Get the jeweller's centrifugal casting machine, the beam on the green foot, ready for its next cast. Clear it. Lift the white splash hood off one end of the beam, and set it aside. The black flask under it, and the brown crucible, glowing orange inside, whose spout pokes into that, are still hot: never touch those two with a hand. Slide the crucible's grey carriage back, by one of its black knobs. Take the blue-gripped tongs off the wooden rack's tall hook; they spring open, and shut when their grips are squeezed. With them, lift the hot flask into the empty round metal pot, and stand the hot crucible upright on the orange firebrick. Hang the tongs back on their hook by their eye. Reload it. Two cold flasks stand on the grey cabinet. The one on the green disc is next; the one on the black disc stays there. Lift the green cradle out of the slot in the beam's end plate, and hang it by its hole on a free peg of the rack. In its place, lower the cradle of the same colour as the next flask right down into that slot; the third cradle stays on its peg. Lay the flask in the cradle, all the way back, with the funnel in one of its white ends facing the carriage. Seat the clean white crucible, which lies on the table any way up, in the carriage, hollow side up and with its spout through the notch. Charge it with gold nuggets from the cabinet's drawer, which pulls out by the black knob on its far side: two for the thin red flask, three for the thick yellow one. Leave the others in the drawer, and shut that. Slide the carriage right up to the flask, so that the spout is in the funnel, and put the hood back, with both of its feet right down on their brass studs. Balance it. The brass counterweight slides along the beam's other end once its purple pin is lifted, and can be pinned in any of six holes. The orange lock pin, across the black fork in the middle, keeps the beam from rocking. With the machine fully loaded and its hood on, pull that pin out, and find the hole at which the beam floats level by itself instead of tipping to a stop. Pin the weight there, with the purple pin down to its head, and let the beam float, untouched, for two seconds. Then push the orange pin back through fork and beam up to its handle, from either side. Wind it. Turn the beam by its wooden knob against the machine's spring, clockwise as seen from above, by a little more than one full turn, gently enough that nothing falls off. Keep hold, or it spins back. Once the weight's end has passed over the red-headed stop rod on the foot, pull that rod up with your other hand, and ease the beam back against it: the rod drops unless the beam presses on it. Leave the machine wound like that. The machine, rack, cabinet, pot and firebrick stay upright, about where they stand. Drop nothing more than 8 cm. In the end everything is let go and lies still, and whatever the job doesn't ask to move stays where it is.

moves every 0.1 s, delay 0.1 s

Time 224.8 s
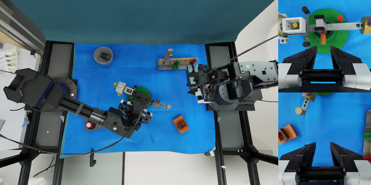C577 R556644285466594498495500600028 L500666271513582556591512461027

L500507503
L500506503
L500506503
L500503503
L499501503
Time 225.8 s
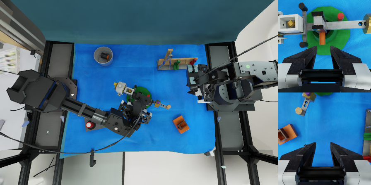C577 R556644285466594498495500600028 L500670271514581557591512461027

L500498502
L500498501
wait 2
L500503503500499500500
L501507506501499501500
L501510509
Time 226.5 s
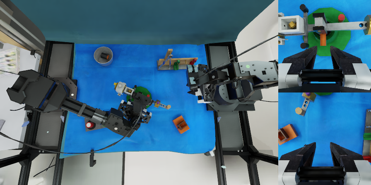C577 R556644285466594498495500600028 L500670272513581558591513461027

L501512509
L501510510
L501508509
L501508509
L502508509
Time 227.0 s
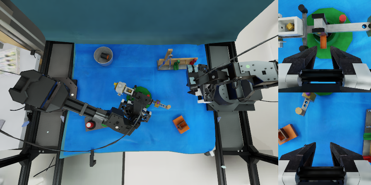C577 R556644285466594498495500600028 L500672273513580558591513461027

L502509509
L501507507
L501505506
L500504504
L501503505
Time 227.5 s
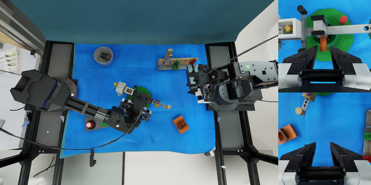C577 R556644285466594498495500600028 L500674275513580558591513461027

L500503505
L501503504
L501502504
L500501502
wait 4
L500500499500500500479
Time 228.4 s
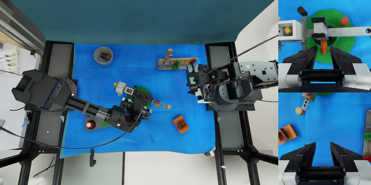C577 R556644285466594498495500600028 L500675276512580558591514462027

L500500500501500500479
L500499500501500500490
L500500499500500500495
L500499499500500500495
L500499500500500500495
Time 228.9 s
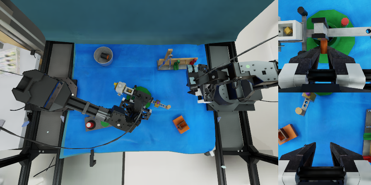C577 R556644285466594498495500600028 L500675276512580559591514462012

L498499495
L496500489
L494500485
L493500482
L493500481
L494499483
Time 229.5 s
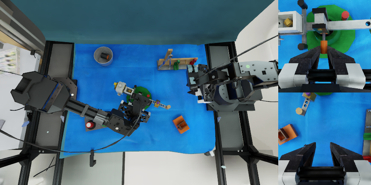C577 R556644285466594498495500600028 L499675272512580559591514462012

L494500483
L494500483
L489500482
L486499483
L484499486
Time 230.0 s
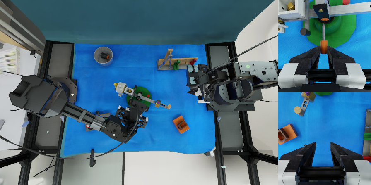C577 R556644285466594498495500600028 L495676266511580559592514463012

L489497492
L491495493
L491494493
L490494493
L491494492
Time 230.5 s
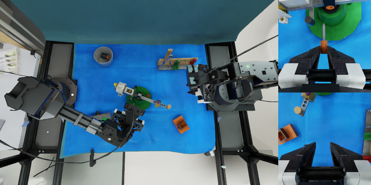C577 R556644285466594498495500600028 L491676263511580559592515463012

L491495493
L491495493
L492494494
L494495496
L496495497
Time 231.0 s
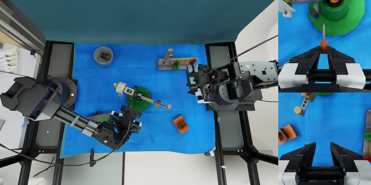C577 R556644285466594498495500600028 L488676260511580559591515462012

L498495498
L498495498
L498495499
L499495498
L499497498
L499498498
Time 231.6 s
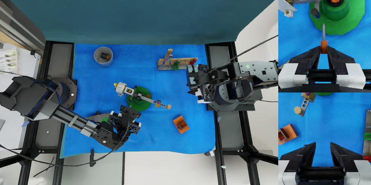C577 R556644285466594498495500600028 L487675260512580559591514462012

hold
hold
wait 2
R488500496499505495500
R476501491498510490500
R467503487498512487500
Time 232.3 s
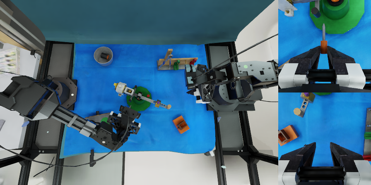C577 R553645284472596499502502600028 L487675260512580559591514462012

R464504485498512487500
R464508486498512487500
R465510486497512487500
R467514487497512488500
R471515488498511490500
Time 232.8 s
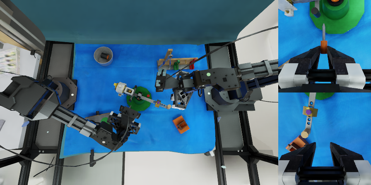C577 R538650278493600499523503597028 L487675260512580559591514462012

R477513489498508492500
R481510491499506494500
R485508492499505495500
R488506494499504497500
R490503494499503498500
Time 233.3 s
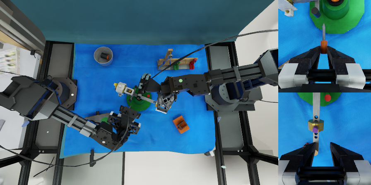C577 R530658275505600497533501594028 L487675260512580559591514462012

R492501495499503498500
R493500495
R494500496500502499500
R493500496499502499500
R494500495499502499500
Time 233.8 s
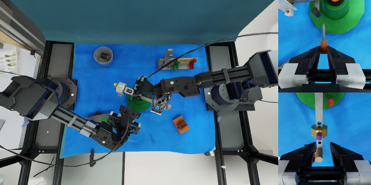C577 R527661274508600496537500593028 L487675260512580559591514462012

R496497496
R497495498
R498493498
R499494499
R499493498
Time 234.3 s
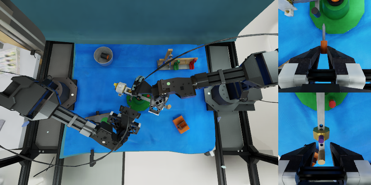C577 R526661273509599496538500593028 L487675260512580559591514462012

R499494498
R499494498
R499495499
R500496499
R500496500
R500497499
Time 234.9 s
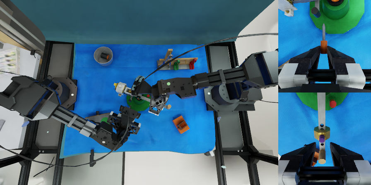C577 R526660273509600496538501593028 L487675260512580559591514462012

R500498500
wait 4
R500505500
R500510500
R500512500
R502511500
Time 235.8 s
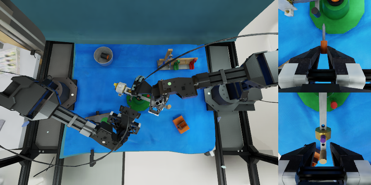C577 R525660273506600495538502592028 L487675260512580559591514462012

R503513501
R503515501
R503518500
R504519500500500497500
R504517501
